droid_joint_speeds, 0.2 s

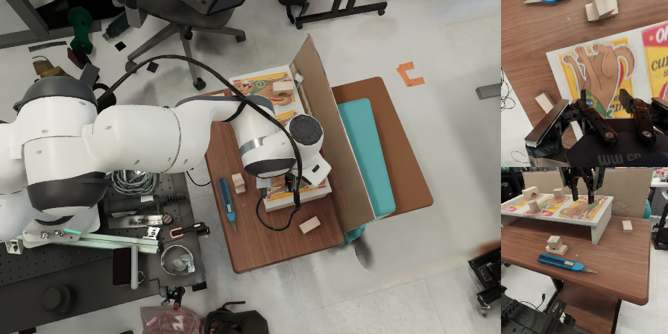R joints -18 29 15 -106 -10 135 11, 638 -45 109, -1 1 -100, 17 98 1, 58. Camera 459 -324 1159, 7 30 -95, 98 -21 1

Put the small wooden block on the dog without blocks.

[-0.21, -0.70, 0.26, -1.03, 0.17, 0.36, -0.87, 0.35]
